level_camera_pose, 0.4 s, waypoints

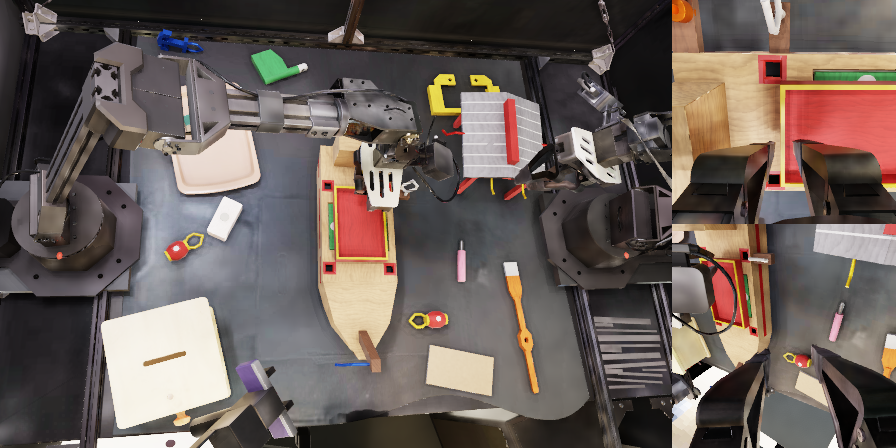R 409 632 302, -53 85 3, 85 53 3, 32. L 178 766 334, -2 100 1, 3 1 -100, 12. Camera 861, 17 93 32, 98 -18 0
R602658326447585503585553503032 L544692333498600501503501400012

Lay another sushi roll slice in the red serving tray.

R602658326447585503585553503033 L535686334495600507495507400026
